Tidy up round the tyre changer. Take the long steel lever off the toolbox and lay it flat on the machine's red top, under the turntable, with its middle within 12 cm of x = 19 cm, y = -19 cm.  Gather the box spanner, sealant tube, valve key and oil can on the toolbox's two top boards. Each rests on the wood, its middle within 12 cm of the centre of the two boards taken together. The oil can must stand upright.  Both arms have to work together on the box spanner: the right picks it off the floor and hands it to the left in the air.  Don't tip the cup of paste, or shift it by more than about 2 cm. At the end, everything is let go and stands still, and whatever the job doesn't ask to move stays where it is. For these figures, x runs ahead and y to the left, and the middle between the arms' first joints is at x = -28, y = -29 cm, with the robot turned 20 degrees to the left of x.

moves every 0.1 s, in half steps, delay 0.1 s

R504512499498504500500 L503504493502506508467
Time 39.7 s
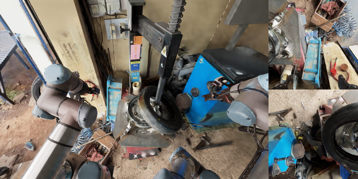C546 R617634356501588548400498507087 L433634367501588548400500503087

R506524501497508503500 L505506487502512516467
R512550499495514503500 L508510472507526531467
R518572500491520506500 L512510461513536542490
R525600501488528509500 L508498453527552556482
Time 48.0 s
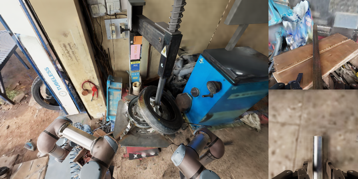C546 R650906353497599510594500533040 L380859379572562532540500409054

L509512502
L506506501
L504504499
L504504499
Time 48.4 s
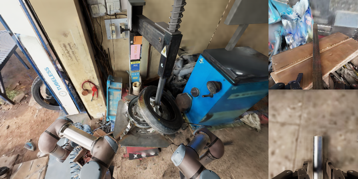C546 R649907353497599510594500533040 L382860380572562532541500409054

L504502499
L504502499
L504502499
L504502499
L504502499
L504502499
L504502499
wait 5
R500498500500500500460 L498500500500500500460
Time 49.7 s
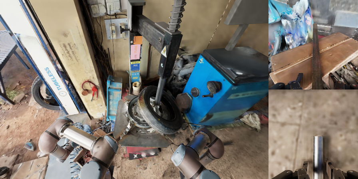C546 R649907353497599510594500533040 L382861380572562532541500409054

R500498500500500500460 L498500500500500500460
R500498500500500500460 L500500500500500500460
L500500500
R500498502500500500475 L498500500502500500461
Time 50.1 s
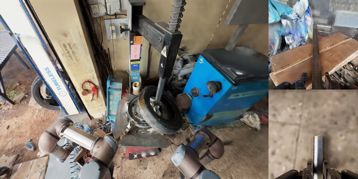C546 R649907352497599510594500533025 L382861380572562532541500409032

R500498502500500500475 L498500500502500500475
R502476502500500500475 L498500500502500500480
R502454502 L498500500500500500480
R499406496499496504490 L498478500500500500480
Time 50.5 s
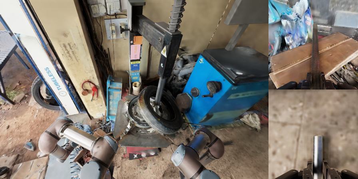C546 R649907352497599510594500533025 L382861380572561532541500409021

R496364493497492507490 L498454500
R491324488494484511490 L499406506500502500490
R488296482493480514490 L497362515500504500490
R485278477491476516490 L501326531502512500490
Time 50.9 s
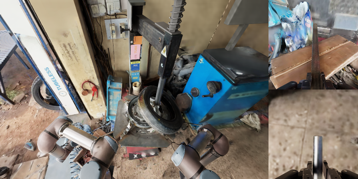C546 R648892352494599508593503536025 L383856380572561532541500409021

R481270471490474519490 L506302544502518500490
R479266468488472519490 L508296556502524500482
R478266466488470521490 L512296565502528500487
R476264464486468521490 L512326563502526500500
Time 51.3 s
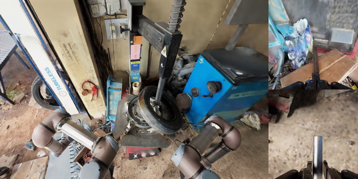C546 R647868349487599504589510544025 L383837383574561529536500407001

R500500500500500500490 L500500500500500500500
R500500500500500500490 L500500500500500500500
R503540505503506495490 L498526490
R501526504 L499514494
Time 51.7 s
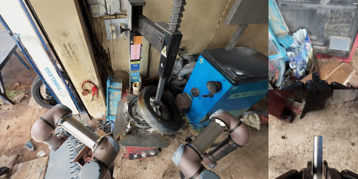C546 R645852347482598499585516551025 L384824388576560524530501405000

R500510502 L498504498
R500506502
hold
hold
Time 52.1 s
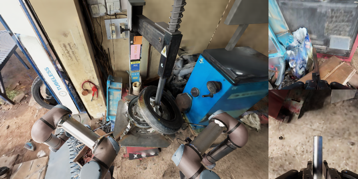C546 R645854347483598500585515550025 L384825387576560525530501405000

hold
hold
L492516493500498500540
L487534487500496500540
L478570474498494500540
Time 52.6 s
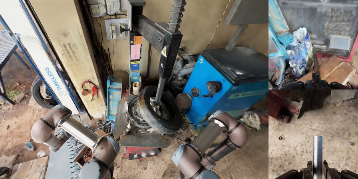C546 R646854347483598500585515550025 L383826387576560525531501405000

L467602464498490502540
L467626460498490502540
L468638458498488502525
L478628466498490502514
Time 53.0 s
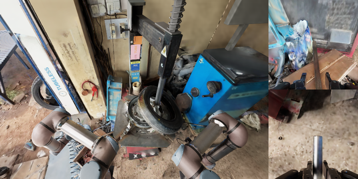C546 R646854347483599500585515550025 L380835384575561527533500406041

L488616472500492500514
L498602482500494500500
L508592488
L516580498
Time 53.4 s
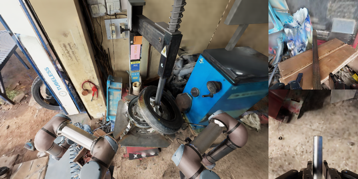C546 R646854347483599500585515550025 L378851380573561530537500407055

L523570503
L520550506
L515532505
L509518504
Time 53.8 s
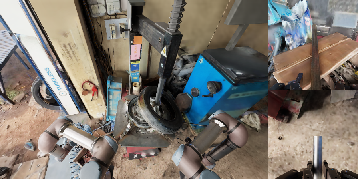C546 R646854347483599500585515550024 L380860380573561530538500408055

L505508503
L504504501
hold
hold
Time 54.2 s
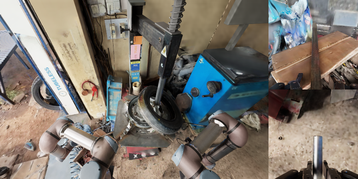C546 R646854347483599500585515550024 L380861380573561530538500408055

hold
R497476497498496502490 L502500502500498500460
R496454493497492505490 L502498502500498500460
R493404485494484510490 L502498502500498500460
R489362478491478514490
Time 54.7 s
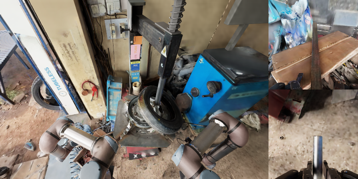C546 R645852347482598499585516551024 L381862380573561531539500408047

R485324470490472519490 L500498500500500500460
R482296467486468521490 L502500498498500500475
R482280463487466523490 L500496498498500500479
R479270462485464524490 L498496498500500500479
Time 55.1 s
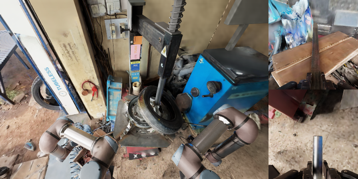C546 R644836344476597494578523558024 L381861380573561531539500408021

R479266460485464524490 L498474500500502500479
R477264460485462526490 L498452500
R477264460485462526490 L498404509
R477264460487462525490 L499364515500504500490
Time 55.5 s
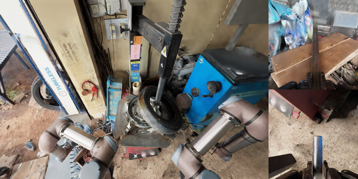C546 R641805339467593482564536568024 L381859380573561531539500408021

R477272460487464523490 L503326530500508500490
R477278462487466523490 L506302544500512500490
R480314467490470519490 L509292557500516500490
R484346473491476516490 L511292567500520500490
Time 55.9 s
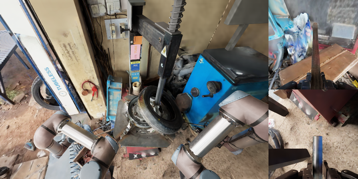C546 R639777335462588472549546574024 L381841383574561528536500407021

R492396483494484510490 L510318565502520500490
R496436491497490505490 L511346561502518500490
R499466496498494502490 L510370555502516500490
R502482500 L509386551500514500490
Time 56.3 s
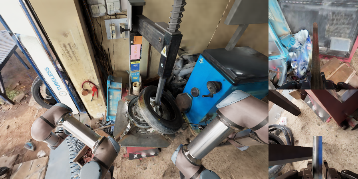C546 R637763332460585466541550576024 L382819391576561523529500404021

R502492502 L509372559500516500490
R502496502 L510352572500518500490
R503498503 L508328584500518502490
R503498503 L510308592500518502490
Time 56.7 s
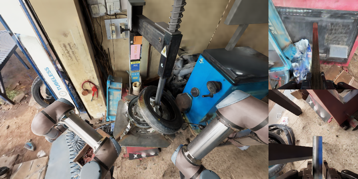C546 R637761332460585465540551577024 L384806396577561518523499403021

R503498503 L510302592501514504490
R503498503 L512302590501510504490
R502498502 L509332576501506504490
R502500502 L508360562
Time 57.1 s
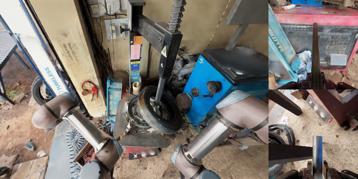C546 R637761332460585465540551577024 L385784407578561513517499401021

R502500502 L503404542
L502438528
L500464516
L498478511
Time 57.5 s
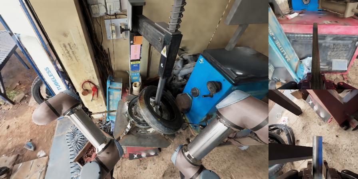C546 R637761332460585465540550577024 L386769413577562512515500401021

L497486507
L497490505
L497492505
L499492504
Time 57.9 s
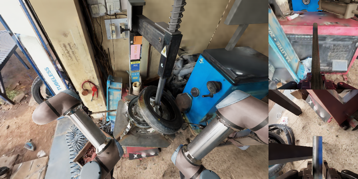C546 R637761332460585465540550577024 L386767414577562512515500401021

L499494504
L498496502
hold
hold
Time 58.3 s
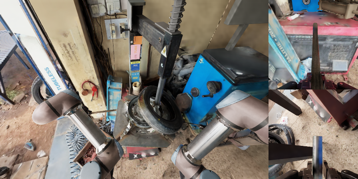C546 R637761332460585465540550577024 L386767414577562512515500401021

hold
R491488496 L519500504
R482476492502496500490 L541504507
R464450485503492497490 L583508514500500502490
R448428479507488496490 L621512518
R428402471509484494490 L652514521
R415384466511480493490 L672514525
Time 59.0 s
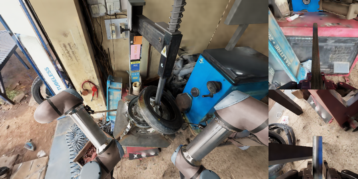C546 R634756331462586466538549579024 L394767416577563512515500401021

R403372462513478493490 L684514527
R397364459513476493490 L689512528
R393362460515474493490 L692510527
R388362459515474493490 L692508527
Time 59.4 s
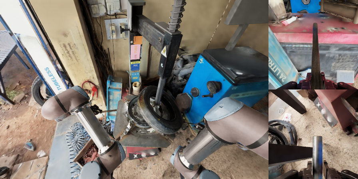C546 R624741327467588467532544584024 L415769420577563512515500401021

R387362462515472495490 L694508526
R385364462517472494490 L694506526
R382364465517472494490 L694506525
R380366465517472494490 L692506525
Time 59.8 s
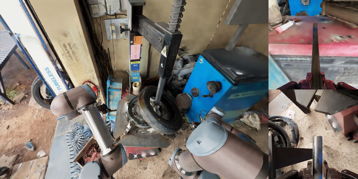C546 R612726323473591469525538589024 L435770423577563512515500401021

R376368468517472494490 L673506521
R375368472519472494490 L652508520
R372370475520470496490 L620510512
R368372478521470495490 L592516508
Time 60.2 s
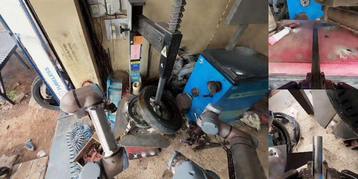C546 R596708319479594473514530594024 L459770427576563512515501401021

R365376483522470497490 L560514503
R362378486522470497490 L537512500
R359382490524468499490 L522508497498500500521
R355386493524468499490 L512506497498500500521
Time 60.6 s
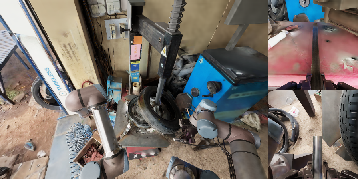C546 R580693318484597480502521598024 L467771428576563512515501401021

R351390500525466501490 L507504496498500500521
R345396504527466500490 L503504497500500500521
R341402511527466502490 L478504493500500498513
R338410518528464504490 L455504490
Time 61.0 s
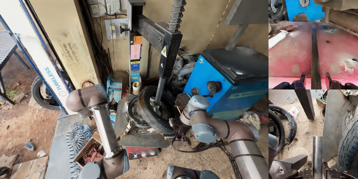C546 R562680318487598488488511599024 L469771428576563512515501401042

R333420525528464506490 L403504480501500494500
R331428531530464506490 L361504475500500492500
R329438540530464508490 L321506470501500487500
R326448547531464510490 L296506466502500483500
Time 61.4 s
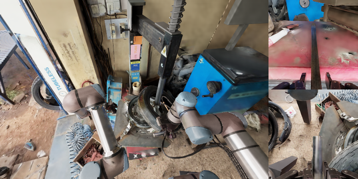C546 R543670321486599497473499596024 L459772427578562512515500401042

R326460555531462511490 L289508463503500479500
R327472561531462511490 L289510463503500475500
R329484569532464513490 L320508466503500477500
R330496575532464515490 L350508472503500479500
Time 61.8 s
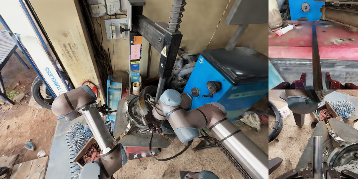C546 R525665327482598506461487591024 L438772423582556513515500401042

R333508580530466516490 L399504479503500485460
R337518585531466518490 L437504485502500491460
R340528591529466518490 L465502489501500496460
R345536594529466518490 L482502494
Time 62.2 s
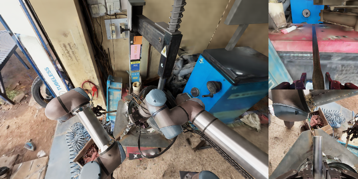C546 R503666338474595517448471580024 L421773421586549514515501401034

R358540589526470517490 L489502494500500498473
R373540584524472515490 L493502495500500498478
R396534568519478512490 L514500489500502500478
R418528553515482511490 L535498482500504500478
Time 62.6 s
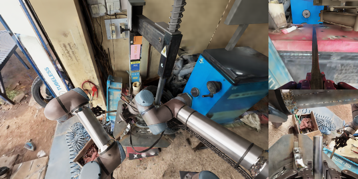C546 R485670349465591523441459569024 L420773420586549514515501401022

R444518535510488508490 L567496471500510500490
R466510520507494505490 L596494462500514500490
R482504510 L613494456500516500490
R491502504 L626496451500518500490
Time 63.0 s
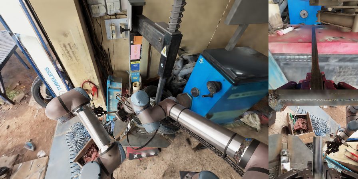C546 R478673354460588525439454564024 L425773418587549512513501401022

R497500503 L630496449500518500490
L632498448500518500490
L634498448500518500490
L634498448500518500490
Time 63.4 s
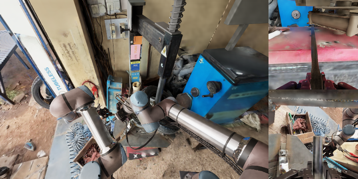C546 R477673354460588526438453563024 L442773412587549505505501400022

L634498448498518500490
L634498448498518500490
L619498453500516500490
L603498459500514500490
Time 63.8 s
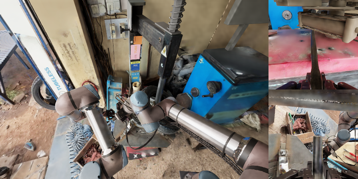C546 R477673354460588526438453563024 L457772407587549499499500400022

L573498469500510500490
L545498480500506500490
L524498489500504500520
L511498493500502500520
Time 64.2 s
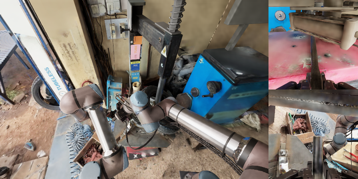C546 R477673354460588526438453563024 L468772403587549494493500400022

L505498495500500500520
L501500496500500498520
L499500496500500500512
hold
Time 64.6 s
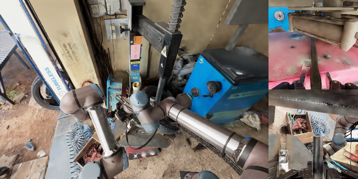C546 R477673354460588526438453563024 L470772402587549494493500400042

hold
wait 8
L480494502
L460490503
L424466490489496494500
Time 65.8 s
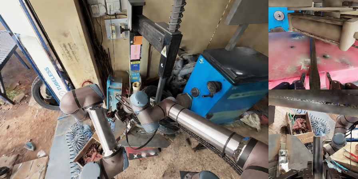C546 R477673354460588526438453563024 L469772402587549494493500400042

L392444477479494490500
L382412446459486482500
L380386420441480474500
L399376406434478472500
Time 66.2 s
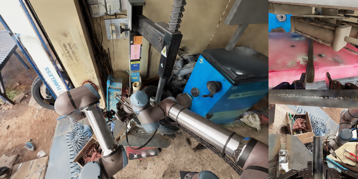C546 R477673354460588526438453563024 L460768400588546492494495400042

L418374399430476470500
L442394413439480475500
L460414429450484478500
L470416431451486480500
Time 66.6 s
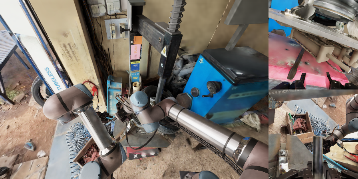C546 R477673354460588526438453563024 L447752387594532490502465406042

L474414430449486481500
L475386417434490480500
L477358405422492480500
L484332401412500483510
